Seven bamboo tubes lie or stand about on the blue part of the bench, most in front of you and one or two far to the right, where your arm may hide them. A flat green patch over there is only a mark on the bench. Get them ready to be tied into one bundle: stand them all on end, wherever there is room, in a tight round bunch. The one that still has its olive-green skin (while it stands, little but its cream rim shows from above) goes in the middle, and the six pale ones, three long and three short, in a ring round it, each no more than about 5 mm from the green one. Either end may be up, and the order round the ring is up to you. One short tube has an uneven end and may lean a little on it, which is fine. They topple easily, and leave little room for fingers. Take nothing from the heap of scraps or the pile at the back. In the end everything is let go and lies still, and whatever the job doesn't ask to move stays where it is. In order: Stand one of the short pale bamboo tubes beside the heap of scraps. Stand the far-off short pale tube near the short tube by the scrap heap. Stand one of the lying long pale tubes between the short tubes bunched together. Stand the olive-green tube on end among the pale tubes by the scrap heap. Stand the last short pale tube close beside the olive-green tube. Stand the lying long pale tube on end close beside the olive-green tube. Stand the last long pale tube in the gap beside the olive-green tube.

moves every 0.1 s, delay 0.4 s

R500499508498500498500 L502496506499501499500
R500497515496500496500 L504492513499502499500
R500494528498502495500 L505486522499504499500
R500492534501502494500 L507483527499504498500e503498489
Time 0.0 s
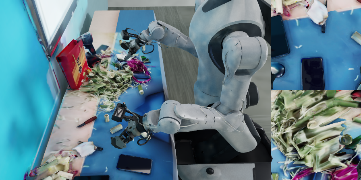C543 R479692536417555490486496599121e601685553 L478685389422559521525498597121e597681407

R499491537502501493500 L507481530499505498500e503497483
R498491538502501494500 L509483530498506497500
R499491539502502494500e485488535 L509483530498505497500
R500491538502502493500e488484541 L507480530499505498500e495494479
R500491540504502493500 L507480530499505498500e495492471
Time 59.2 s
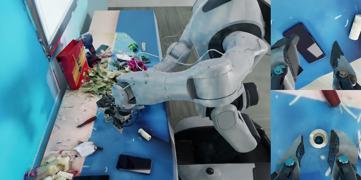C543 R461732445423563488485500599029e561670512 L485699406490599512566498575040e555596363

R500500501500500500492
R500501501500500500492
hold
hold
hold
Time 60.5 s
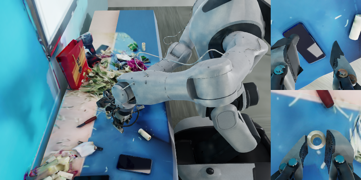C543 R465726448423563489486500599023e564674518 L485699406490599512566498575040e555596363

R526491524e528514519
R526492523500501500490e533513514
R528496524
R527496524499502500490
R526496526e533508515
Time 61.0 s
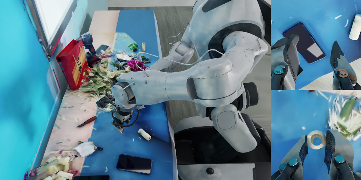C543 R476719459422562491487498599023e572681531 L485699406490599512566498575040e555596363

R527498525e537507512
R527502526500502498490
R526503527
R523506525500502500490
R519509523e534500509
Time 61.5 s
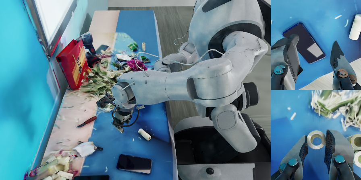C543 R488716470422562492489499599023e585685538 L485699406490599512566498575040e555596363

R514509517e530499502
R510511513
R505510509
R504511509
R503509507500501499490e512499497
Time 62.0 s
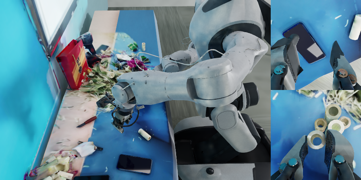C543 R499719482422563494492499600023e600686546 L485699406490599512566498575040e555596363

R503508506e512499494
R502505504
R501505503
R500506502
R500509503
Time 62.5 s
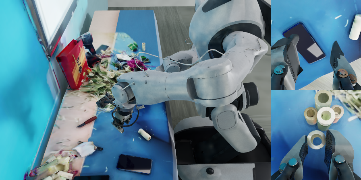C543 R500723486423563495493500600023e605685547 L485699406490599512566498575040e555596363

R500506503
R500503502e504500496
Re504500495
hold
hold
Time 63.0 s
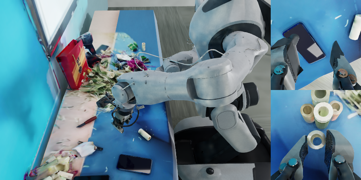C543 R501725487423563495493500600023e607685546 L485699406490599512566498575040e555596363

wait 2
R497505502
R495509504
R495510505
R495507504
R495506503
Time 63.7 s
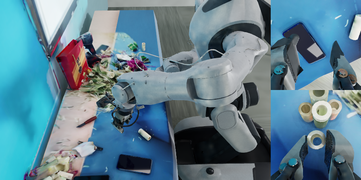C543 R500726487423563495493500600023e608685545 L485699406490599512566498575040e555596363

R495506502
R496506502
R497504501
R498503501
R498503500
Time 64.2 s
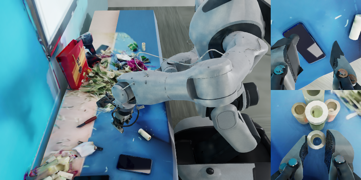C543 R498730489423563495493500600023e607685545 L485699406490599512566498575040e555596363

R499502500
hold
hold
hold
R499499499500501500514
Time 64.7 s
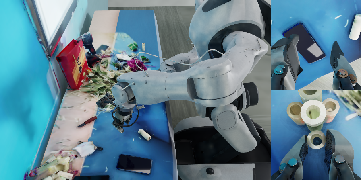C543 R497732489423563495493500600023e607685545 L485699406490599512566498575040e555596363

R499499500500501501509
R500500500500500500506
hold
hold
hold
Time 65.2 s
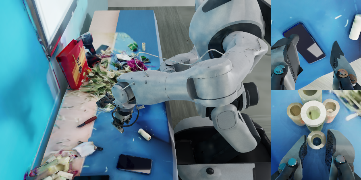C543 R497732489422563495494500600032e607685545 L485699406490599512566498575040e555596363

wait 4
R507496501 L503504505498500497500
R514493501 L507509510496501494500
R520487505500499500500 L512515517493502492500
R522483509500498499500 L514519520491502490500
R519481517500497498500 L516521524490503489500
